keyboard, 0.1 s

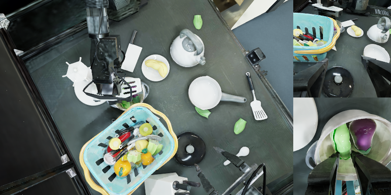R -74 724 116, 13 99 -9, 98 -12 15, 19. L 162 586 -63, -60 34 72, 73 -12 67, 59. Camera 759, 0 99 17, 100 0 0

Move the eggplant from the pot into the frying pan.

R> r4 s1 k1 q1 j1 z13
